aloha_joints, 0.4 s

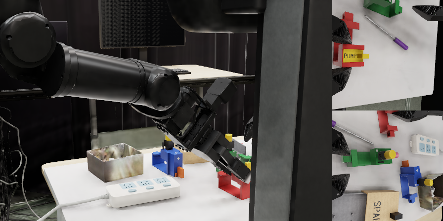R joints -11 -55 43 -72 -12 -19 57, 306 -262 75, -1 69 -73, 100 -2 -3, 31. L joints -7 32 -74 -107 5 31 -8, 142 -115 49, 10 -72 -69, -99 -14 0, 38. Camera -599 405 400, 89 -40 -21, -41 -91 0
[-0.122, 0.553, -1.294, -1.860, 0.094, 0.541, -0.139, 0.41, -0.198, -0.960, 0.752, -1.253, -0.203, -0.339, 0.993, 0.34]

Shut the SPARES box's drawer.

[-0.122, 0.551, -1.296, -1.863, 0.088, 0.547, -0.135, 0.65, -0.373, -0.859, 0.722, -1.101, -0.061, -0.191, 1.056, 0.35]
